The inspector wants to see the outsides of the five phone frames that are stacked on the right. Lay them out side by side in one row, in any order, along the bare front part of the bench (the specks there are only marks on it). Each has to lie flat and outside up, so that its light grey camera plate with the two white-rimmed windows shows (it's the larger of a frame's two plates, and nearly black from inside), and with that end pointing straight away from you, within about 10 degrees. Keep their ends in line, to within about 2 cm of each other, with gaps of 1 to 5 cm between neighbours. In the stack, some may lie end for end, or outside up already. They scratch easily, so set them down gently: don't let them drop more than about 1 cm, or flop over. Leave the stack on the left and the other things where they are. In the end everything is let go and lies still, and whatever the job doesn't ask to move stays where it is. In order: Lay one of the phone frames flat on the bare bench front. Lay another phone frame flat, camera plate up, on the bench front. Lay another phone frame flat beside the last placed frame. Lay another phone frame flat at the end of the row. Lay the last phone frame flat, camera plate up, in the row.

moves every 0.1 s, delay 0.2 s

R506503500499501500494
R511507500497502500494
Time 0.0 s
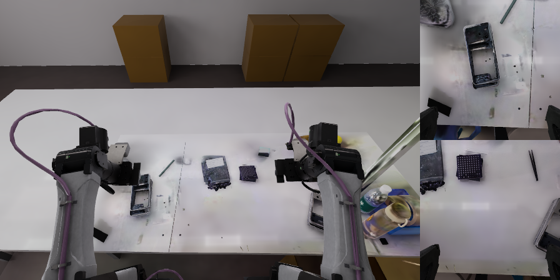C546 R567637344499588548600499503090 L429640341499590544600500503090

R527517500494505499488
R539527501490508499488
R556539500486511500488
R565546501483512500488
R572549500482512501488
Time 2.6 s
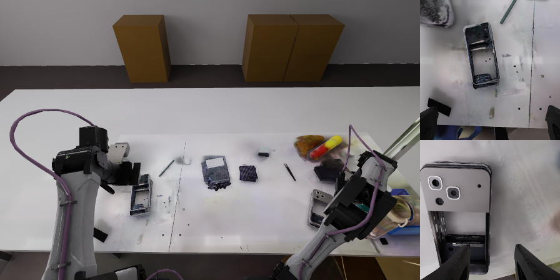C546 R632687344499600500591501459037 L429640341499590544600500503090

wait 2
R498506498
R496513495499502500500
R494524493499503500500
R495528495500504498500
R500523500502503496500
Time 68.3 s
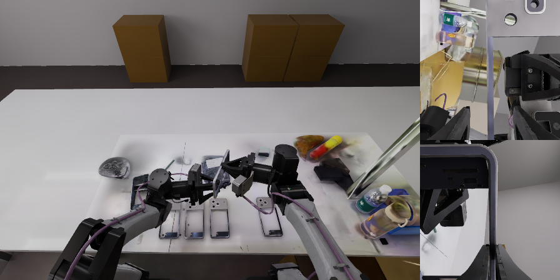C546 R509629346406511532496403522005 L508646337600497509495403522035

L502500500501500501494
L502500500501500501494
L502499499501500501488
L501500499500500500488
L501499498500500500488
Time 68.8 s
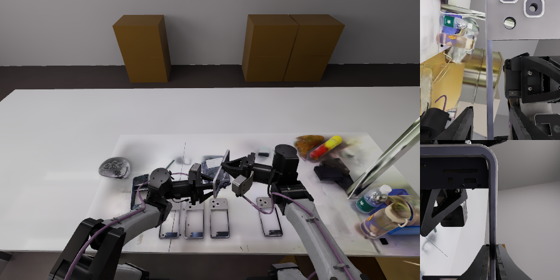C546 R509629346406511532496403522005 L508646337599497510495403522025

L500498499501500500489
L500499499501500500491
L500499499500500500493
L500499500500500500495
L500499500500500500495
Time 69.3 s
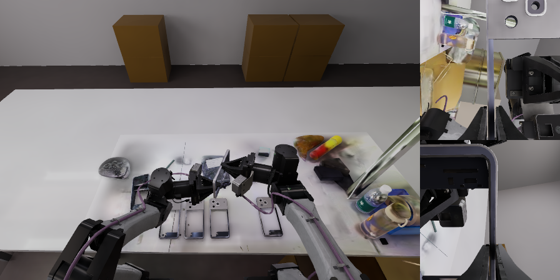C546 R509629346406511532496403522005 L509646337599498510496403522005

hold
R500501499500500500532
R500501499500500500532 L500499500500500499504
R507500497500500500520
R514500495
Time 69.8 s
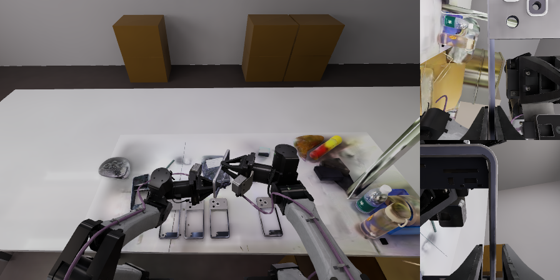C546 R509629346406511532496403522035 L509646337599498510496403522005

R534498494500504500500 L494501502
R551497493500508500500 L488502504
R570498499500517500500 L489516504496495503500
R579499503500524500500 L493530504491489507500
R585501507500529501500 L509548498487484518500
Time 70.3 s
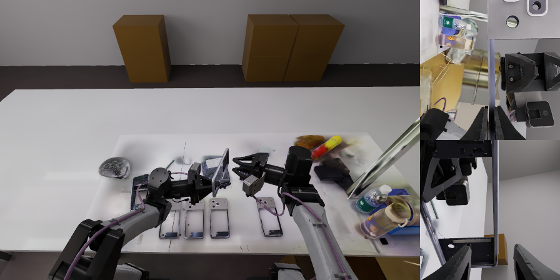C546 R525628347411512545499403522035 L507645338599497512494402521005

R586502510499531501500 L521560496485479528500
R586503511500531501540 L530571495489479543500
R587503513500532501540 L529580500492479555500
R581503514500530501536 L522581505501483565500
R575503515500528501515 L514583505507488571500
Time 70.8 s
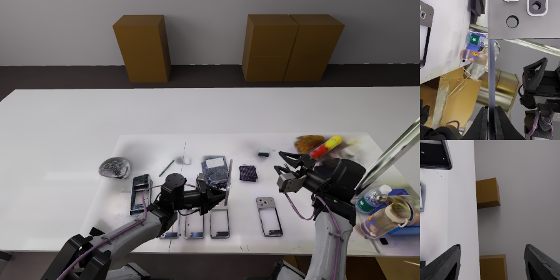C546 R562627351441511580509402520075 L519659333592528526519407531005

R555502512500521501508 L504586503512495575500
R541500509501516500500 L497583500516501576500
R524499505501510500500 L490580499518507574500
R515499503501506499500 L485576498519511572500
R509500502500504500500 L475572499513510560500
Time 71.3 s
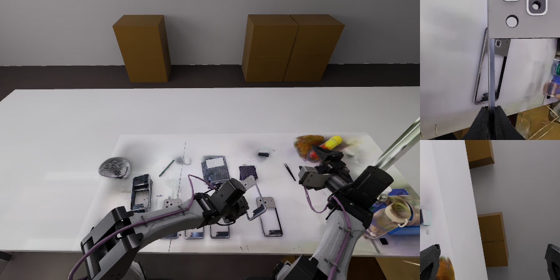C546 R582628355464511593515403517089 L535683332548580537581444517004

R507501501 L467566499508508549500
R507501501 L464548500503504534500
R506501500 L469533503501501523500
R505501500 L477521502501500515500
R503500500 L483517502500500512500
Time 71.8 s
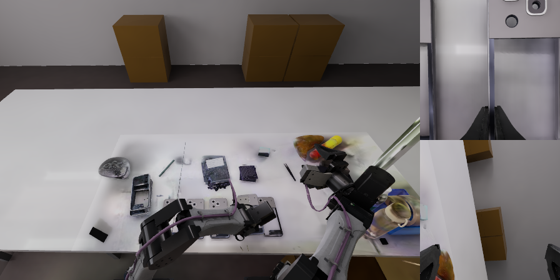C546 R584628355467511594515403517089 L532704330508590542600490502004

L484518501499500511500
L484519500498499511500
L483516499499499510500
L484513499499499509500
L485511500499499509500
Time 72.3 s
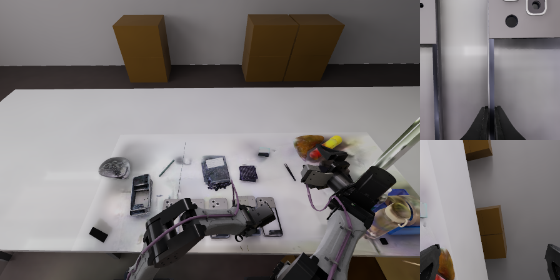C546 R584628355468511594515403517089 L531707330505590543600494501005

L484512499499499509500
L485511499499499509500
L484512499499499509500
L486510499499499507500
L490506500499500505500
L494502500
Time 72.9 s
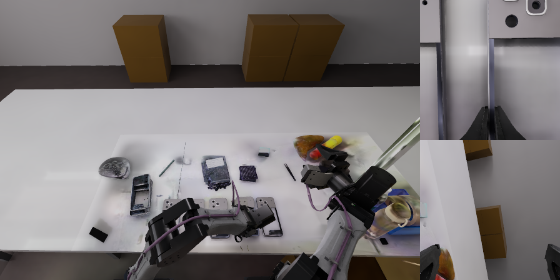C546 R584628355468511594515403517089 L529709330500591542600499501005

L496502501
L498502501
hold
hold
hold
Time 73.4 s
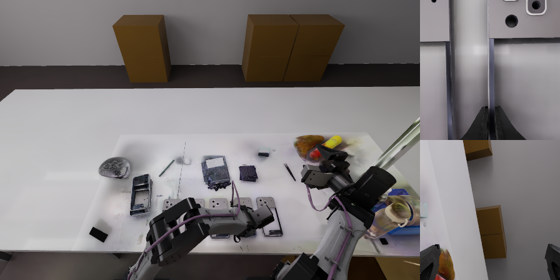C546 R584628355468511594515403517089 L527709330498591542600501501005

hold
L501499500
L502498501
L502498501500499500519
L502498501500499500519
L503495502501500498513
L503492501
L505487502502500496500
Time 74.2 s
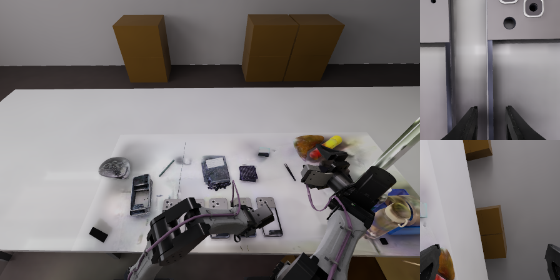C546 R584628355468511594515403517089 L528709330498591542600502501023

L506481503502500495500
L508473504503500493500
L510465504504500491500
L510461504505500489500
L509461503505500489500
L504454503505500488500
L499448503506499487500
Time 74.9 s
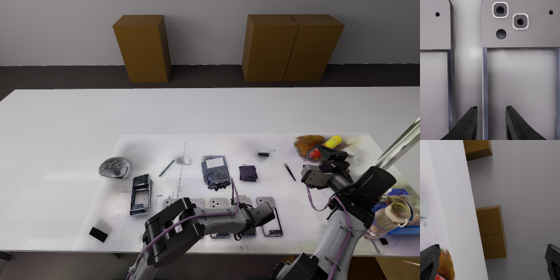C546 R584628355468511594515403517089 L529702331503589545600495501023

L472450503504499491500
L447456503502499496500
L425470502499500502540
L419480500496501505540
L419487497494503506540
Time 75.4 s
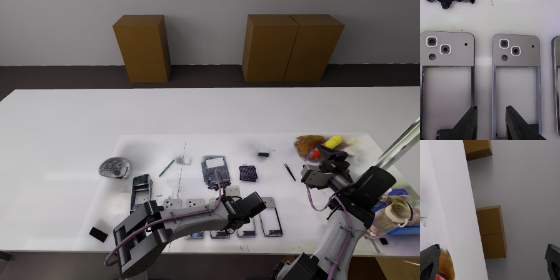C546 R584628355468511594515403517089 L516686335509586550599487505042

L420489495494504505527
L421490494494506504517
L422490494494507504500
L424490494495508503500
L426491494495509503500
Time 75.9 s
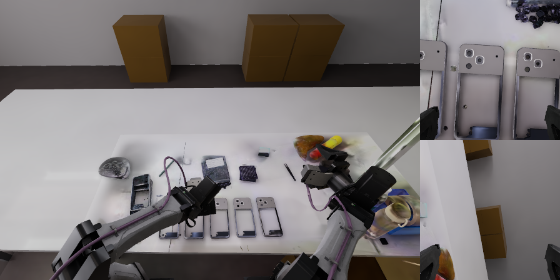C546 R584628355468511594515403517089 L480681337499589545599496510088

L428493493496510502500
L431493494497512502500
L443495495498513501500
L455495496499514500500
L476496498500514499500
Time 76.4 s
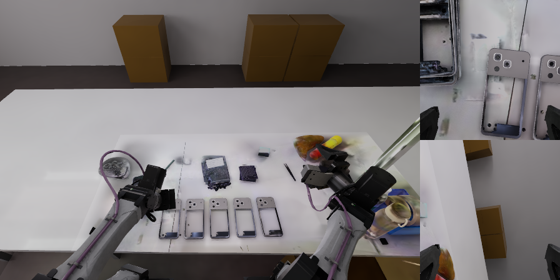C546 R584628355468511594515403517089 L444677338492591541599502515088

L488495500501513498500
L501494503503511497500
L507493504504509496500
L508492505504506496500
L508492505504505496500
